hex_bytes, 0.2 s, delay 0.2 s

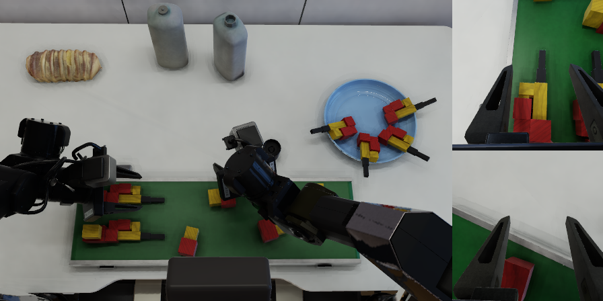R 25 788 270, -39 70 60, 91 18 38, 52. L -150 774 211, 82 56 6, 8 -1 -100, 55. Camera 865, 2 94 35, 100 -2 0

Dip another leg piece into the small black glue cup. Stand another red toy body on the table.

8458E47F16C280497C76186A81A8E680F8368036DE
